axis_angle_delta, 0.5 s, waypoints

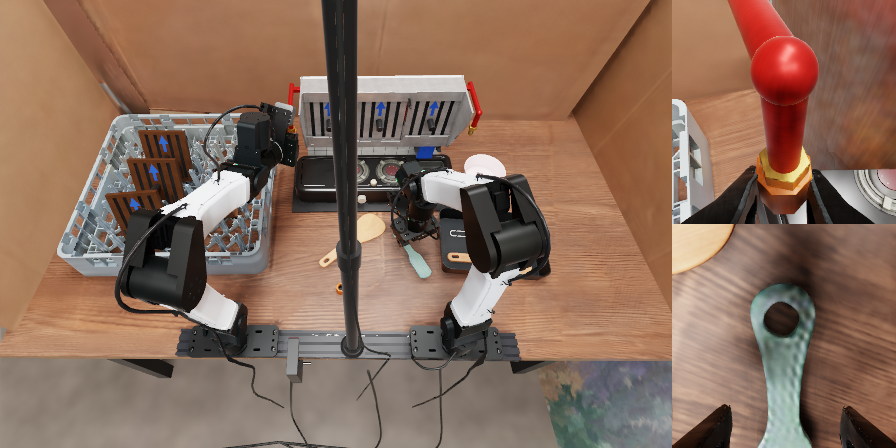R 263 -172 38, 1 0 -100, 43 -90 1, 48. L 440 131 240, 86 -31 -41, -34 -94 0, 22. Camera -196 12 880, 52 1 -86, 1 -100 -1

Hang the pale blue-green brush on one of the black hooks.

right position: -0.4 0.0 -2.4; rotation: -0.36 0.73 -0.59 1.4; gripper: 4.7
left rotation: -0.25 -0.97 0.02 0.2; gripper: 0.7
